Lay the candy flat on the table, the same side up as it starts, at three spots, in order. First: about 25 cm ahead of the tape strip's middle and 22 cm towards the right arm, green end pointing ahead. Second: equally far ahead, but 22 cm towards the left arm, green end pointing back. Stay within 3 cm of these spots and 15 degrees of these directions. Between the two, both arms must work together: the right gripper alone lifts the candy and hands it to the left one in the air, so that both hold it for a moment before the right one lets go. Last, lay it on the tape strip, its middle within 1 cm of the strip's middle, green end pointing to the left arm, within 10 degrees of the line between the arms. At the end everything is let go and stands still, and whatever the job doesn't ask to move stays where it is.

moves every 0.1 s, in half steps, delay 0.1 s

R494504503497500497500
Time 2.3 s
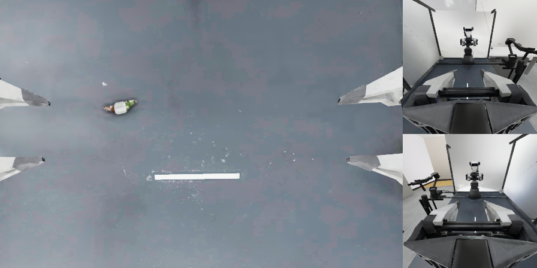C573 R537619288400498494494501600063 L455623288600501501501499400062

R490508504495502494500
R478518512489506485500
R467526517482508478500
R457526521476510474500
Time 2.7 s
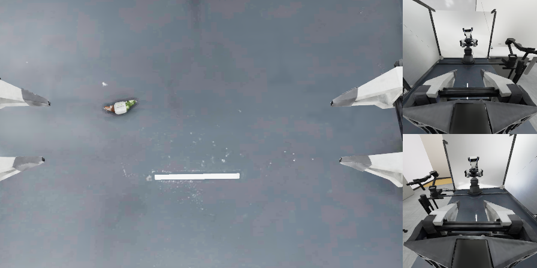C573 R535623288400504495495507600063 L455623288600501501501499400062

R451530524473512471500
R448530526471514472500
R448532526471516472500
R448532526470516473500
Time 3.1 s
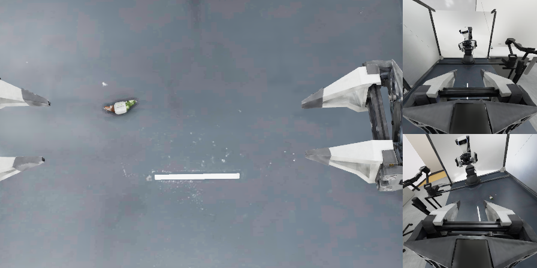C573 R528630292403523499505523597063 L455623288600501501501499400062

R447530525470518473500
R445530526470520473500
R447528528470522476500
R447528528470522476500
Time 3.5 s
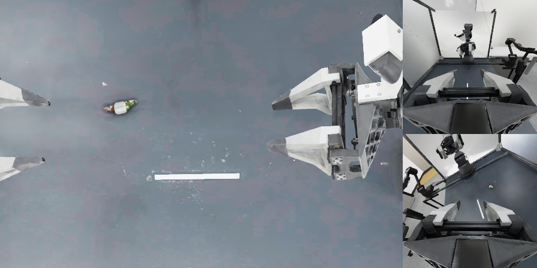C573 R519639296409541502520540589063 L455623288600501501501499400062

R447528528473524476500
R444528528478524477495
R444528528482522478495
R442528529484520480500
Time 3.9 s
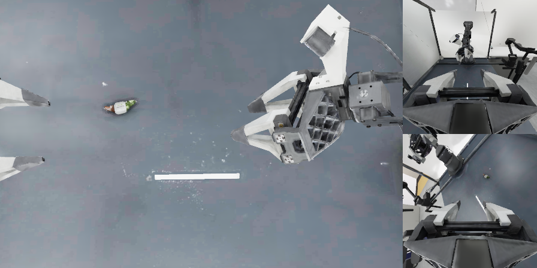C573 R510648300418557506542552574060 L455623288600501501501499400062

R441528528479522481500
R441528530475526482500
R442528529474528483500
R441528530474530483500
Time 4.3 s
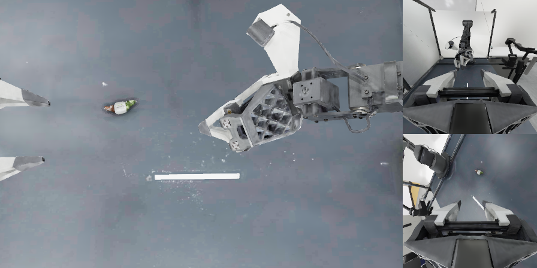C573 R501656304429570508559554559059 L455623288600501501501499400062

R439528532475530485500
R441526530476530486500
R441522533476532486500
R442522532478532488500
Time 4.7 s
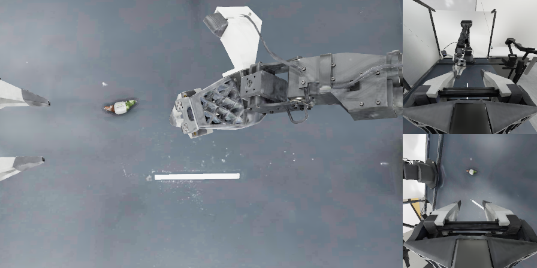C573 R492666308440579508576554537059 L455623288600501501501499400062

R444518530479532489500
R447514528478534491500
R448512526478534491500
R451508526479534492495
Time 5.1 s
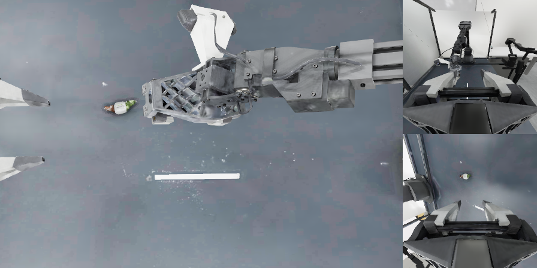C573 R484674311450586507587549511059 L455623288600501501501499400062

R452506525479534492495
R455502525480536494500
R458498525482536492500
R462496524482536492500
